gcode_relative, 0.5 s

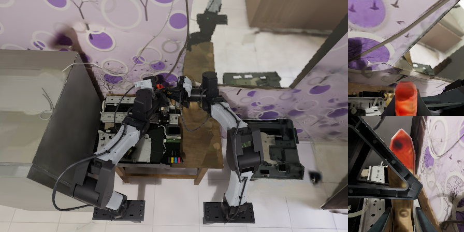R 449 32 229, 18 96 -20, 98 -16 11, 22. L 452 57 251, 87 -41 -27, -19 -79 58, 12. Camera -88 22 994, 49 -1 -87, 2 -100 2

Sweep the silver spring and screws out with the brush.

T1 G91 G1 X0.8 Y0.1 Z0.6 A0.0 B-0.3 C-0.1 S45.2
T2 G91 G1 X0.9 Y0.1 Z0.5 A-0.2 B-0.1 C-0.1 S0.0
